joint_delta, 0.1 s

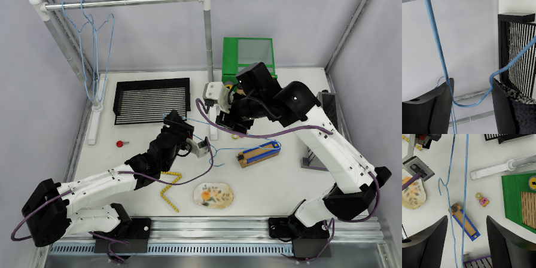R joints 44 84 106 -72 -9 -34, 245 -70 336, 35 57 -74, 94 -24 25, 50. L joints -52 67 36 14 -33 84, 312 106 242, 92 -31 -24, -21 12 -97, 51. Camera -174 -13 980, 50 4 -87, 0 -100 -4

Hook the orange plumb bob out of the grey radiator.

R500500500500500500501 L495468462591487523460
